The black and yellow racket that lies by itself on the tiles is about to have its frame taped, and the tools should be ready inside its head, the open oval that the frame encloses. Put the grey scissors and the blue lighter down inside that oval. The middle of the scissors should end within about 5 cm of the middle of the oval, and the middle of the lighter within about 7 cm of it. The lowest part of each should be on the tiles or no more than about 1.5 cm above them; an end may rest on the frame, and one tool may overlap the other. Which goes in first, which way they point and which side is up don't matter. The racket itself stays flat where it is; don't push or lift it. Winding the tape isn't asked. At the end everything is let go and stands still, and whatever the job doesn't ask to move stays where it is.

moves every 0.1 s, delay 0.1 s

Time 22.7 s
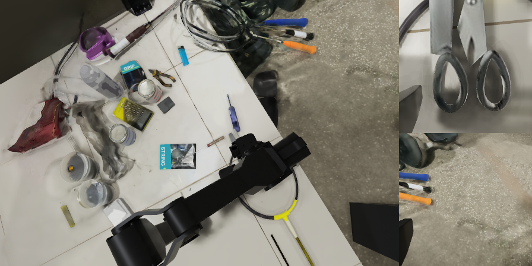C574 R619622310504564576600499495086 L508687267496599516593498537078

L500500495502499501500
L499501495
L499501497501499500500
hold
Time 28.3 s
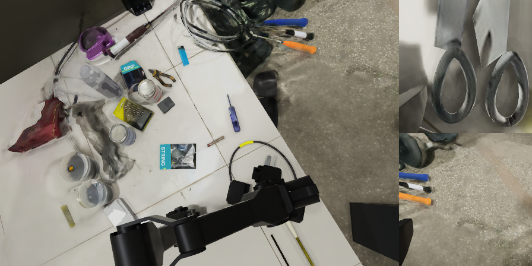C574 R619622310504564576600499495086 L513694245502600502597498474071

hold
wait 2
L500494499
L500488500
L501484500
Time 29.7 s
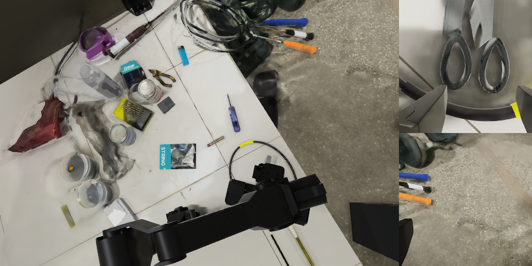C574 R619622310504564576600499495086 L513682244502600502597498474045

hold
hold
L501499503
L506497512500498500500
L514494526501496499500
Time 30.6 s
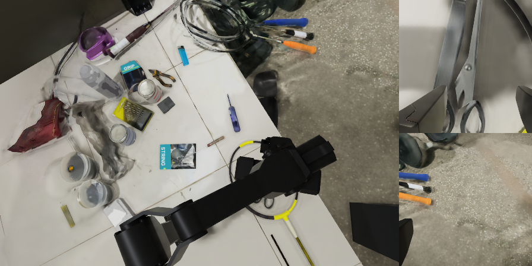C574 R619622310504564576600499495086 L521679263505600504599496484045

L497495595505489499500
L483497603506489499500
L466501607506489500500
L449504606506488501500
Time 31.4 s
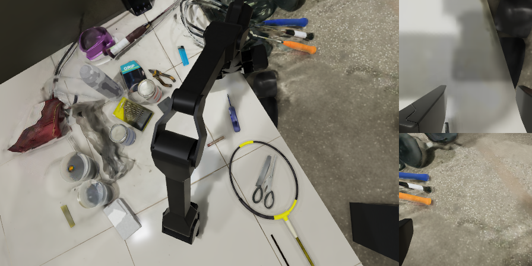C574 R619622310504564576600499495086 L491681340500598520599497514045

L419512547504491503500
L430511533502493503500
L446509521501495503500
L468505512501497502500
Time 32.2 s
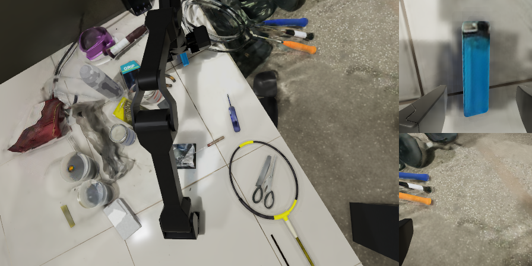C574 R619622310504564576600499495086 L455687360492597524596501528045

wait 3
L500506499
L500512499
L499514499
L499513498
L500510499
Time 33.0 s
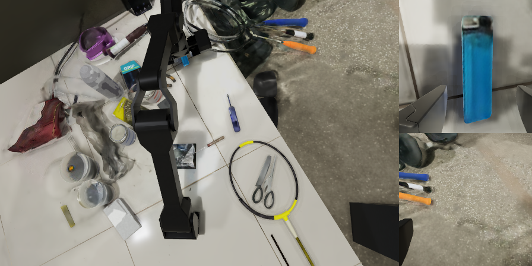C574 R619622310504564576600499495086 L455691359492597524596501527045

L500508500
L500505500
L500503500
L500501500500499500462
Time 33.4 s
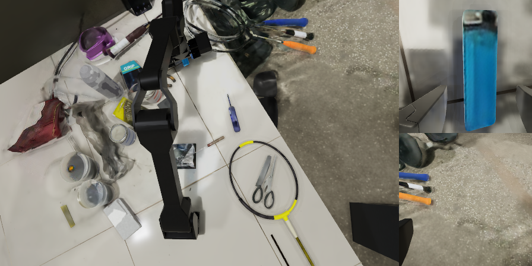C574 R619622310504564576600499495086 L455694359492597524596501527045

L500501499500499500462
L500501499500499500476
L499501499500500500491
L500501500500500500491
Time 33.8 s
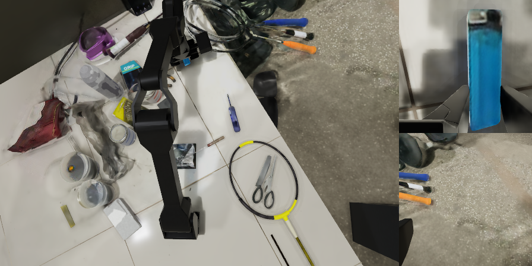C574 R619622310504564576600499495086 L455694359492597524596501528017

L500501500500500500491
L500495500
L500489499
L500484500
L500482502
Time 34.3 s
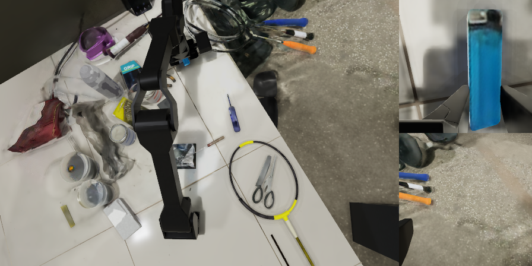C574 R619622310504564576600499495086 L455691359492597523596501528017

L500482502
L500483501502500500490
L500482501
L500483501
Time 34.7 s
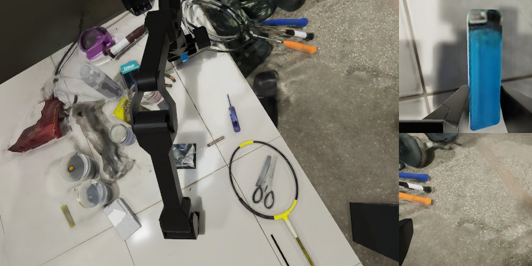C574 R619622310504564576600499495086 L455686359492597524596501528017

L500488502
L500488501
L500486501
L500484501
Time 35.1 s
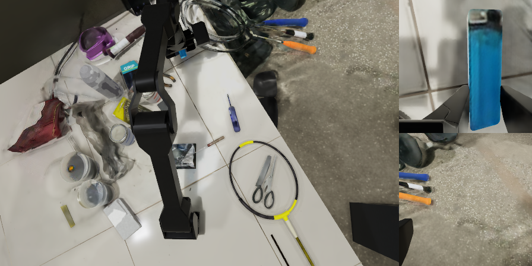C574 R619622310504564576600499495086 L455681359492597525596501528017

L500483501502500500490
L500483501
L500483501
L500483501
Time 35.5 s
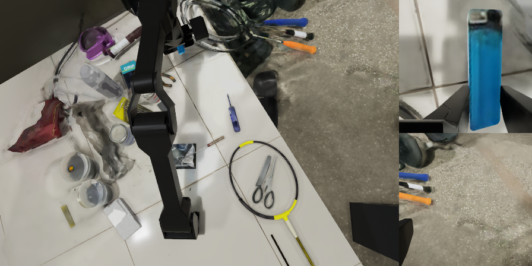C574 R619622310504564576600499495086 L455675360492596526596500528017

L500483501
L500489501
L500494500
hold
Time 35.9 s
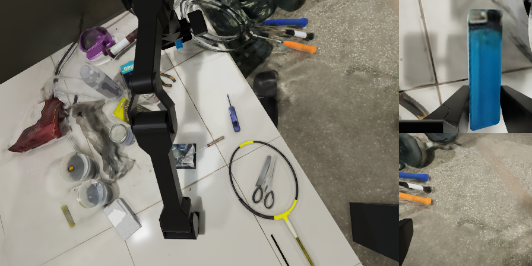C574 R619622310504564576600499495086 L455670360492596526596500528017

hold
hold
hold
L502499500
L507498498501502500490
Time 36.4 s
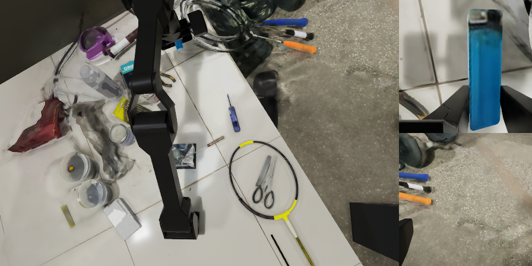C574 R619622310504564576600499495086 L455670360492596526596500528017

L516498495501504500490
L524498490500506500490
L530497486500508500490
L535497482500510500490
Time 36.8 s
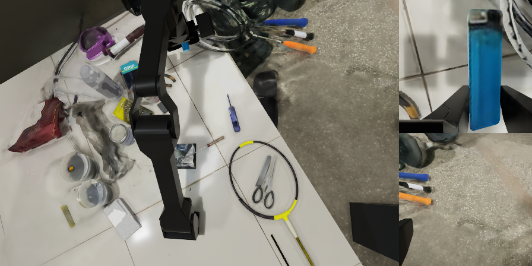C574 R619622310504564576600499495086 L461669357494596527597500523017

L539497477500511500490
L543498471500513500490
L544499466500514501490
L544502461499515501490
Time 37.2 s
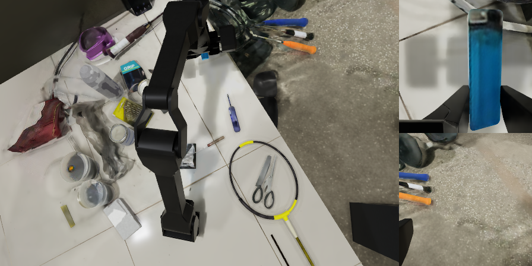C574 R619622310504564576600499495086 L477668347498596527600500506017

L542503455499515500490
L539505450500515500490
L536507446500516500490
L532509444500517500490
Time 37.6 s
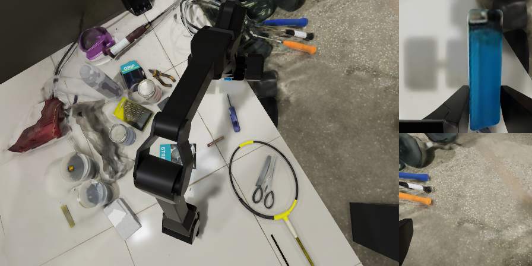C574 R619622310504564576600499495086 L494669328503596527599501485017

L527511442500517500490
L521514441500516500490
L516516441500516500490
L510517443499516500490
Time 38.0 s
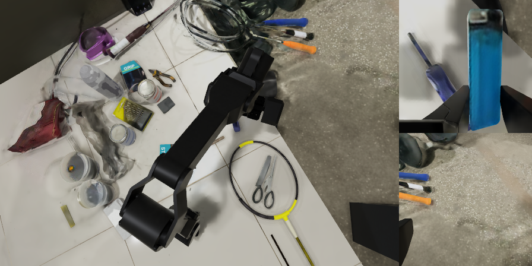C574 R619622310504564576600499495086 L504674304509596525593501463017

L505518446499515500490
L502519449500514500490
L498519453500513501490
L496518459500512501490
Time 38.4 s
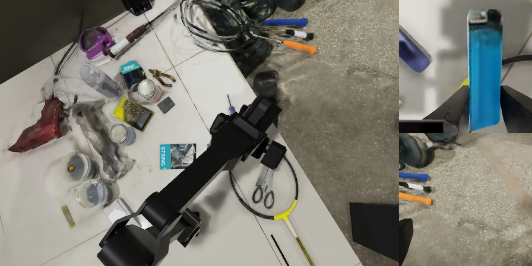C574 R619622310504564576600499495086 L506681283514597522583501444017

L495517465500511500490
L494515471500509500490
L494512477500507500490
L496509484500505500490
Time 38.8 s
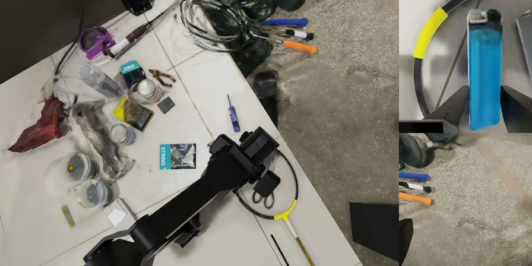C574 R619622310504564576600499495086 L503687269516597520574501433017

L498506491500503499490
L499502496
hold
hold
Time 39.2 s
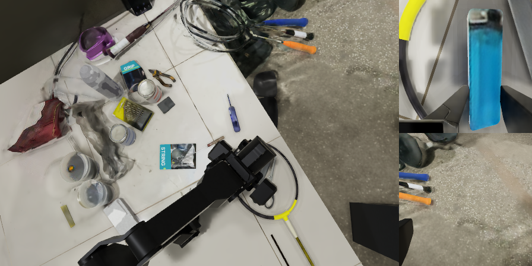C574 R619622310504564576600499495086 L502689266517597520572501431017

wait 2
L500502500
L500504500
L500505500
L500505500
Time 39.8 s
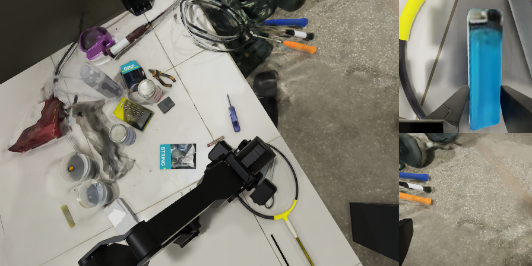C574 R619622310504564576600499495086 L502690266518596520572501431017

L500505500
L500505500
L500505499
L499504500
